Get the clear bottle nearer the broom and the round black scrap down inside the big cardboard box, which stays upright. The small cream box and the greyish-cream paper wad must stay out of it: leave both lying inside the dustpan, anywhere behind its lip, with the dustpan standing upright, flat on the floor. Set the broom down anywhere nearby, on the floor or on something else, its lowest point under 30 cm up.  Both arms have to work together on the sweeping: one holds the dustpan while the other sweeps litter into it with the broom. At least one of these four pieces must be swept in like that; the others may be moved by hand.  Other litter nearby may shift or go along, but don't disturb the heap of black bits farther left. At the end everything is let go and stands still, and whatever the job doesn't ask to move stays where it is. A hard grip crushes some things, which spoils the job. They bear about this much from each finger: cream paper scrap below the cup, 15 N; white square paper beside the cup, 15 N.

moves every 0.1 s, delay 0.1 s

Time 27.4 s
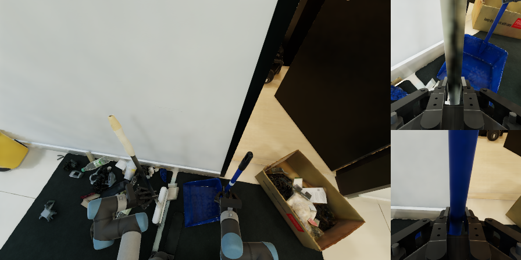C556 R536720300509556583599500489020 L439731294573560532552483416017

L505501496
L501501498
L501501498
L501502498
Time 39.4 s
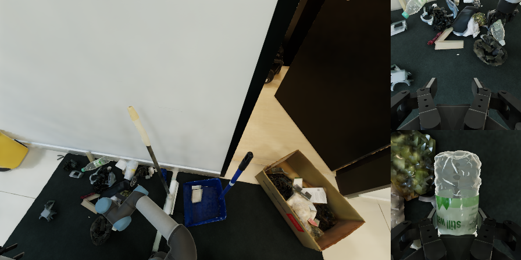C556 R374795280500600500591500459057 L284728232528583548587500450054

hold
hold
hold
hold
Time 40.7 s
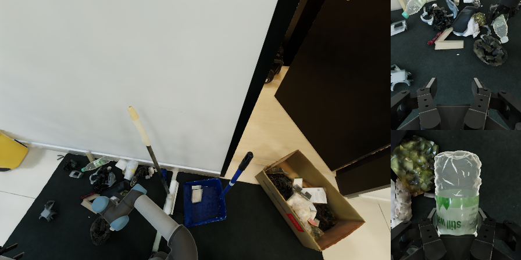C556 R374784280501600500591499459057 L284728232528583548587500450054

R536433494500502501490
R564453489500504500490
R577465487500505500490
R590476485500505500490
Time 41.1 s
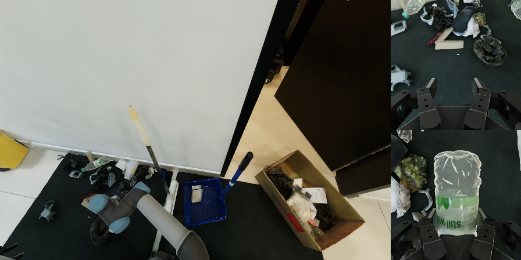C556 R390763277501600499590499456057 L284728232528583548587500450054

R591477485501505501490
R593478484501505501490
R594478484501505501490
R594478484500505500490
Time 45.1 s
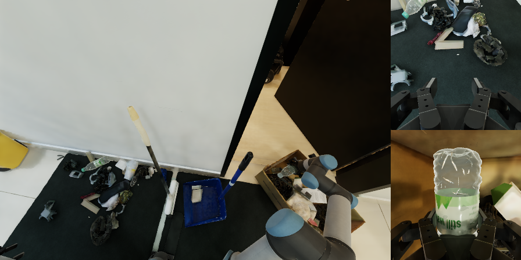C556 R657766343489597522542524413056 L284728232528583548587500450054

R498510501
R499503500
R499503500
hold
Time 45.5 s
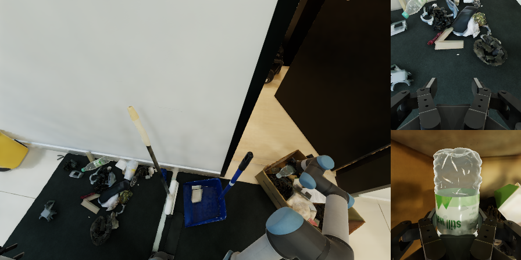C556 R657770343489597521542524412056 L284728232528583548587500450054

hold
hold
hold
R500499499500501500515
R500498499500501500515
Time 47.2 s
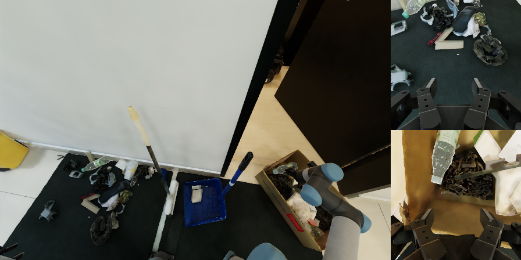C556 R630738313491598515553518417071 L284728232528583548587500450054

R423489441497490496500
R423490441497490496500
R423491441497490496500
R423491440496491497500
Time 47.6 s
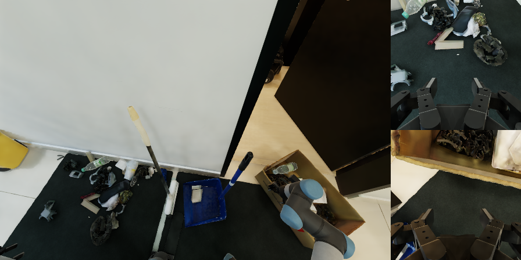C556 R602735291494599510563511423071 L284728232528583548587500450054

R422491441496491497500
R422492442497491497500
R420494449498489497500
R419496455498489497500
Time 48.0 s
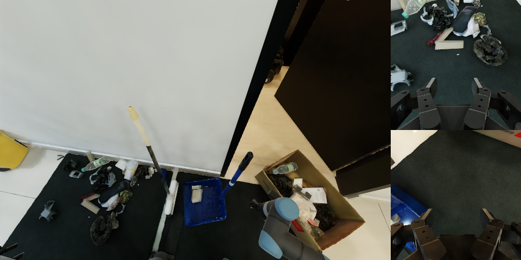C556 R573733270497600504572505431071 L284728232528583548587500450054

R416499466498488497500
R415501472498488498500
R411504484499487499500
R410506491499486499500
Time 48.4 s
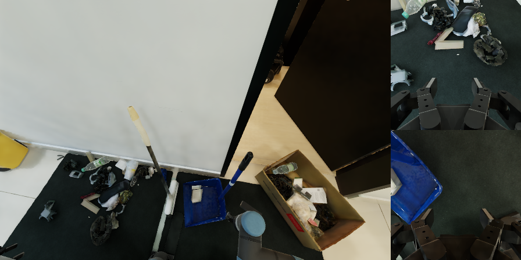C556 R542733258499600501582501443071 L284728232528583548587500450054

R407509502500485499500
R406509508500485499500
R404510511500485500500
R404511510500485501500
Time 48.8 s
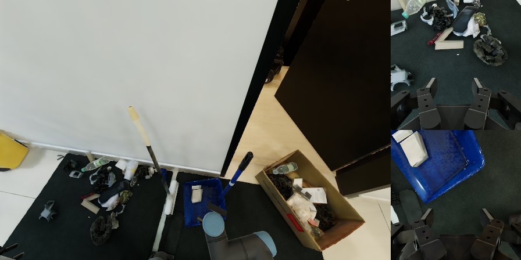C556 R513736257500600500590500457071 L284728232528583548587500450054

R404512507501486502500
R404513505502487502500
R403513501502488502500
R404514498502489502500
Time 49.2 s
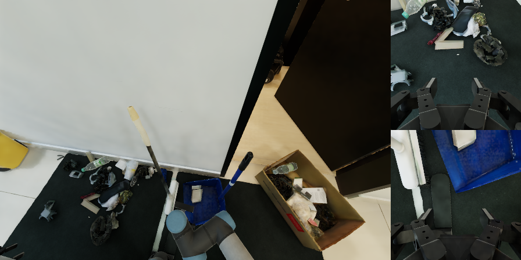C556 R473742260499600501597501476071 L284728232528583548587500450054

R404515494502490503500
R404516492502491504500
R403517490502491505500
R404518489502491504500
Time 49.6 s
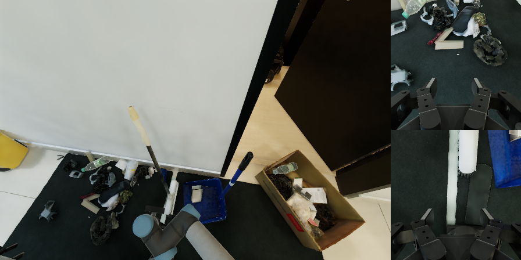C556 R438749257495600503599505489071 L284728232528583548587500450054

R404518488502492504500
R403518488502492504500
R403518488502492505500
R404518488502491505500
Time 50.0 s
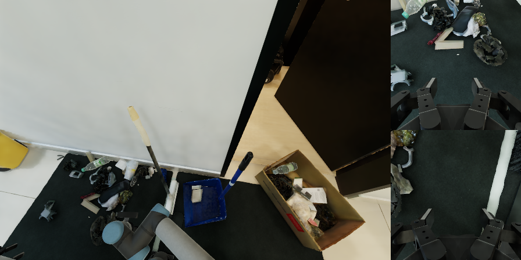C556 R403756253490599504599510499071 L284728232528583548587500450054

R404518488502492504500
R404518488502492504500
R407518488502492504500
R411518488502492504500
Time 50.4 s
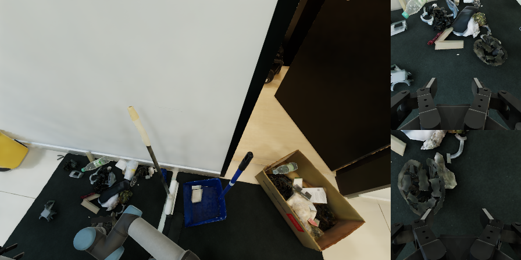C556 R372762249485599506599515509071 L284728232528583548587500450054

R433513491501494503500
R454510493500496502500
R480503497
R491500499
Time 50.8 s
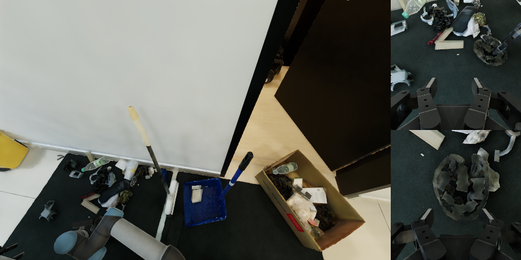C556 R345768245480598506597519517071 L284728232528583548587500450054

hold
R500497500
R500498500
R500498500
R499497500
R499497500
R500498500
R500499500
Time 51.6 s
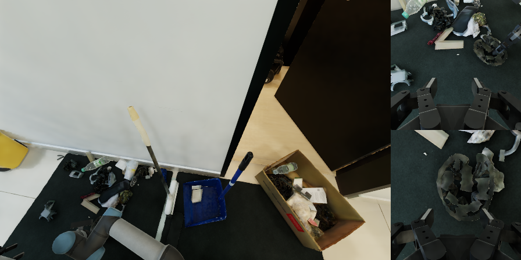C556 R344768245480598505597519518071 L284728232528583548587500450054

hold
hold
hold
hold
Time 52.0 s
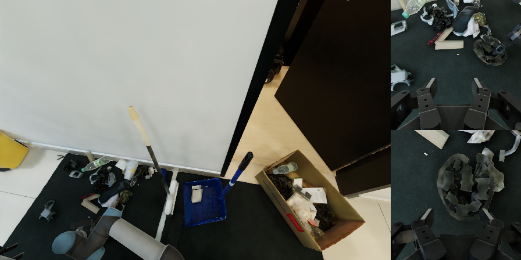C556 R344768245480598505597519518071 L284728232528583548587500450054

R501508499500500498514
R502516497499500496514
R503532494499499493513
R503543492498499491500
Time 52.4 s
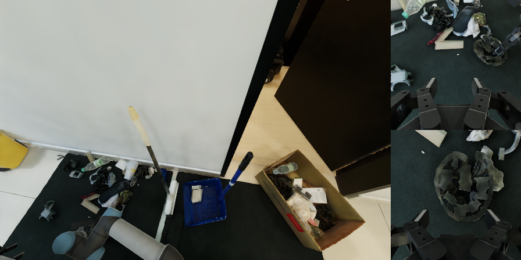C556 R344771244483598505597516518085 L284728232528583548587500450054

R502547494499499493500
R502543496499500496500
R501535500
R500531501
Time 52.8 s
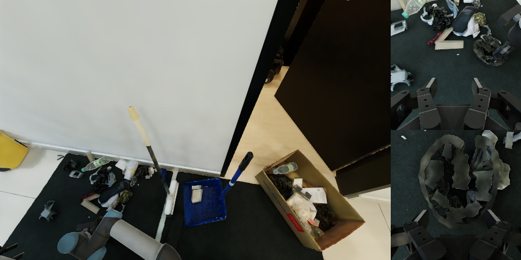C556 R345785243489599503598510518085 L284728232528583548587500450054

R499523505
R499517509
R500510508
R501507504
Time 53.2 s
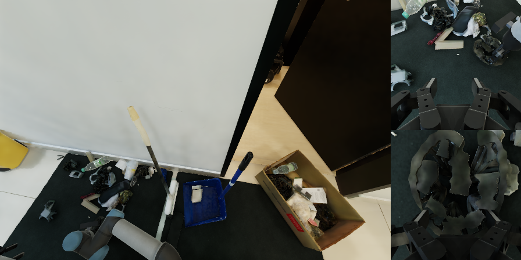C556 R344791245490599503598510518085 L284728232528583548587500450054

R501505501
R501504501
R501503501
R501503501
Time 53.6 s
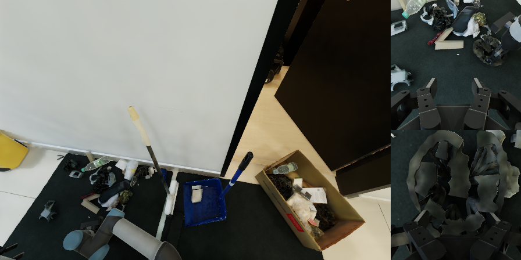C556 R344792245490599503598509518085 L284728232528583548587500450054

R501502501
R500502500
hold
hold
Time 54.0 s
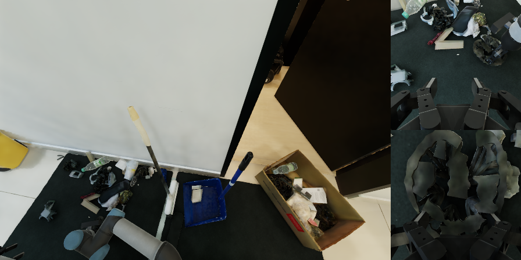C556 R344793245490599503598509518085 L284728232528583548587500450054

hold
hold
R500500500500500500460
R500500500500500500460
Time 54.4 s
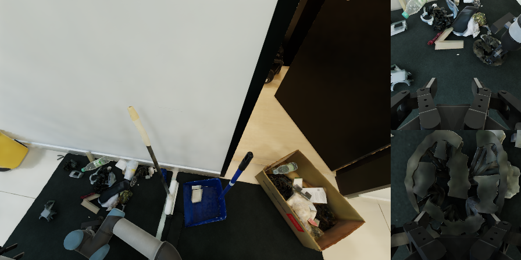C556 R344793245490599503598509518084 L284728232528583548587500450054

R500500500500500500463
R501499500500500500469
R501499500500500500469
R501499500500500500469
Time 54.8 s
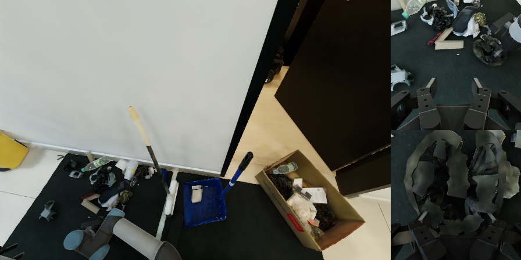C556 R344792245490599503598509518076 L284728232528583548587500450054

hold
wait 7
R500488500
R500478500500500502490
R501452500501500503490
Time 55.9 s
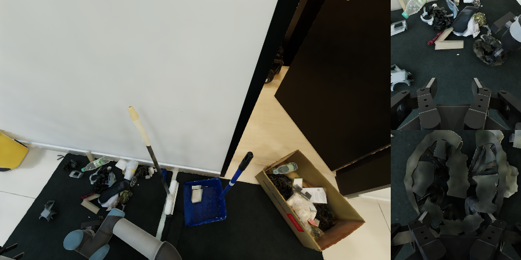C556 R345791245490599503598509518076 L284728232528583548587500450054

R501434501501500505490
R516429502501501504490
R531437504500503503490
R556454506500505501490
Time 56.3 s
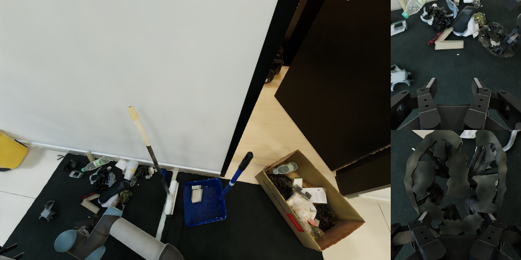C556 R348770245486599504598513518076 L284728232528583548587500450054

R569466508499506500490
R583478508499507499490
R585479509499508498490
R587481509499508498490
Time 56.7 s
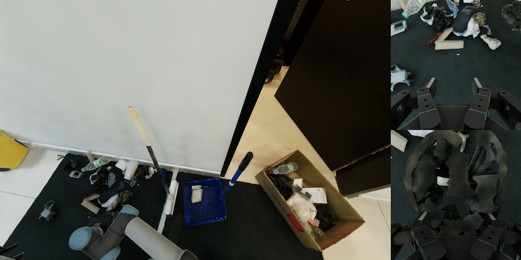C556 R375760248488599503599512510076 L284728232528583548587500450054

R587481510499508498490
R588483510499507498490
R587482510499507498490
R588483510499507497490
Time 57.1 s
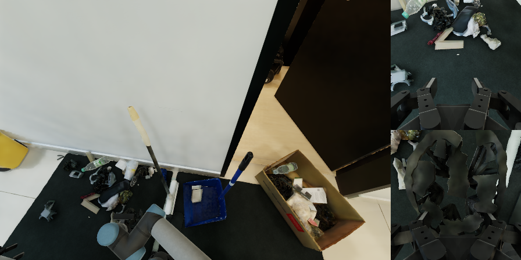C556 R408754252492600503600508500076 L284728232528583548587500450054

R587483509499508497490
R588484509499508497490
R588484509499508498490
R588484508499508498490
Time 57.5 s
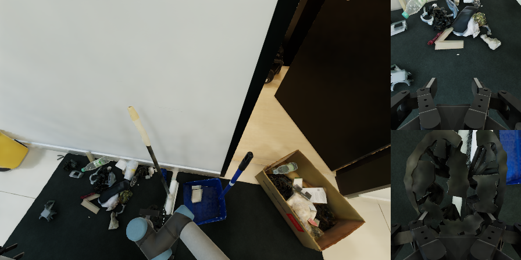C556 R440748255496600502599504490076 L284728232528583548587500450054

R588484506499509498490
R588484504499510498490
R588485503499511498490
R588485500499512499490
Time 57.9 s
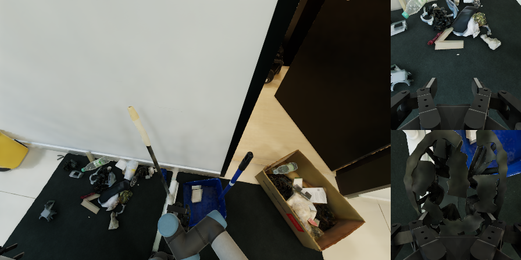C556 R473743257499600500598501478075 L284728232528583548587500450054

R589486498500512499490
R589485496500514500490
R588486495500514499490
R588486494500515500490
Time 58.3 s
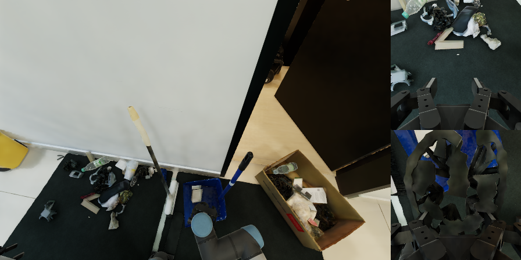C556 R506738256500600500593500462075 L284728232528583548587500450054

R589487494500515500490
R589489496500515500490
R589491498500514500490
R589493501500512500490
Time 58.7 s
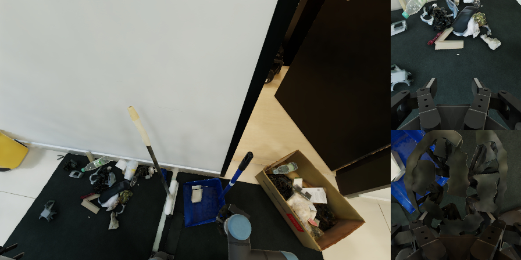C556 R539733254500600500584500445075 L284728232528583548587500450054

R589494503500512500490
R589497506500511500490
R589498509501511500490
R590499512501510500490
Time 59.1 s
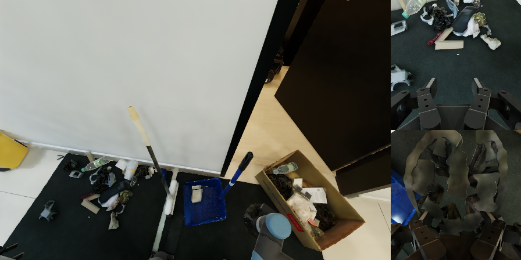C556 R571732256500600500574500433075 L284728232528583548587500450054

R591500514500509500490
R591501515500509500490
R591501515500509500490
R591501515500509499490
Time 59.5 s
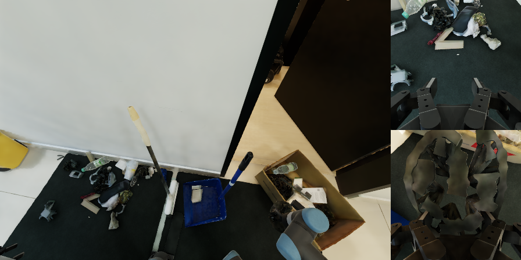C556 R604733260499600500566500425074 L284728232528583548587500450054

R591501516500508499490
R591501516500509500490
R591501515501509500490
R591501515500509500490
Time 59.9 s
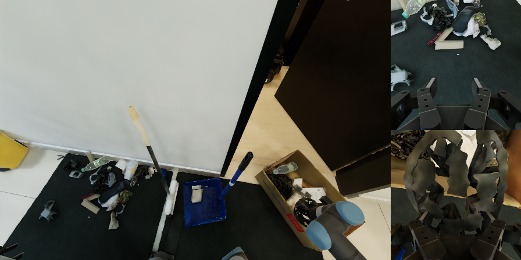C556 R637733266499600500557500418074 L284728232528583548587500450054

R591502515500509499490
R588502515500508500490
R583502513501508500490
R562501510500506500490
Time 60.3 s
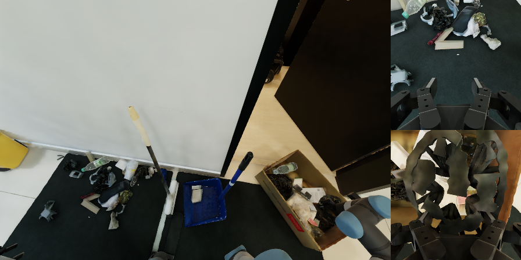C556 R669734271500600500547500412074 L284728232528583548587500450054

R543501507500505500490
R519501504
R509501502
hold
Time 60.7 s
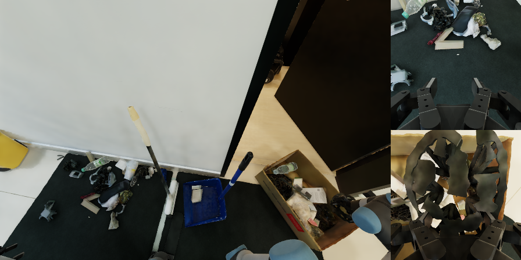C556 R683734273499600500543500410075 L284728232528583548587500450054

R501500501
R501500501
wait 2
R501507501
R501515501
R501535501
R500550501
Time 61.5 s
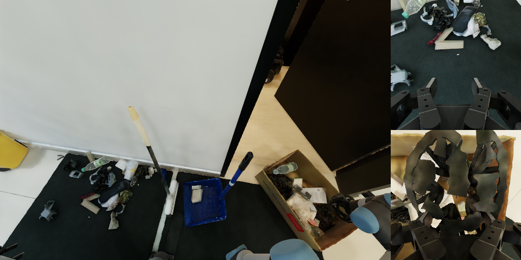C556 R684738273500600500543500410075 L284728232528583548587500450054

R500561501
R499561501500499500490
R499551501
R498540501
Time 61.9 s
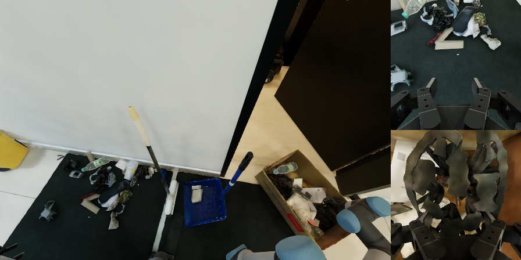C556 R684758274500600500543500410074 L284728232528583548587500450054

R498528501
R498524500
R498514500
R498507500
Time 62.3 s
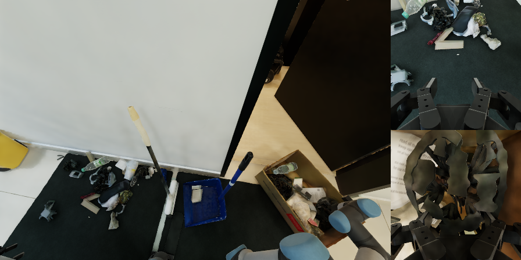C556 R684768274500600500543500410074 L284728232528583548587500450054

R498502500
R498502500
hold
hold
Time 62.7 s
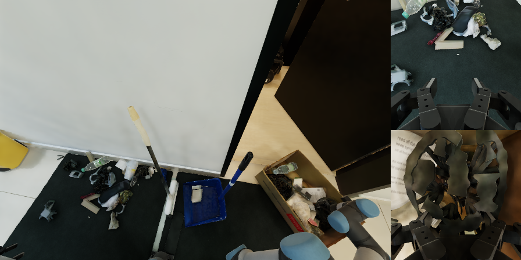C556 R684769274500600500543500410074 L284728232528583548587500450054

hold
R499499500500500500514
R500498500500500500510
R500497500500500500510
R500495500500500499505
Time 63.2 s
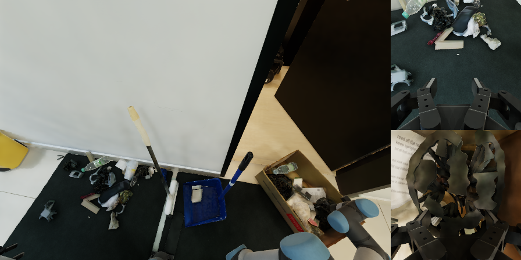C556 R684769274500600500543500410082 L284728232528583548587500450054

R500485500
R501476500
R501455500
R502441500
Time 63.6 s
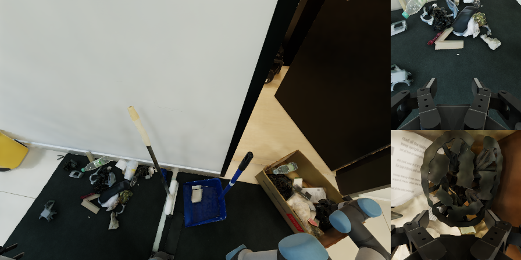C556 R683764274500600500543500410085 L284728232528583548587500450054

R502432500
R502435500
R501451500
R502465500
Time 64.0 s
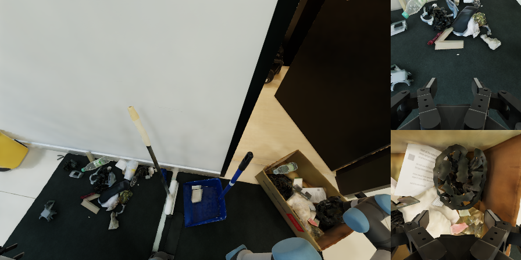C556 R683743274500600500543500410085 L284728232528583548587500450054

R501483500
R501489500
R501495500
R501495500
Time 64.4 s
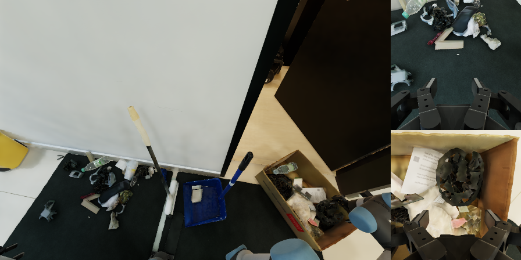C556 R683738274500600500543500410085 L284728232528583548587500450054

R501495500
R501495500
R501497500
R501498500
hold
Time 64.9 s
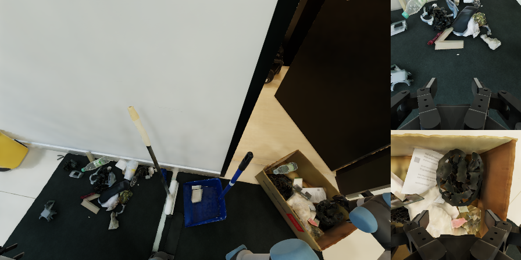C556 R684737274500600500543500410085 L284728232528583548587500450054

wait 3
R492499498500499500485
R483499497500499500485
R461498494500496500487
R446498492500495501500
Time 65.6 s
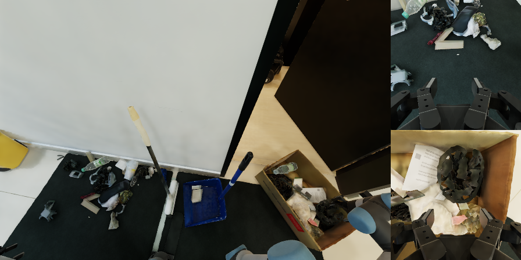C556 R681736273501600500544500410070 L284728232528583548587500450054

R429498489500493501500
R423498488500493500500
R419498488500492500500
R419498488500491500500
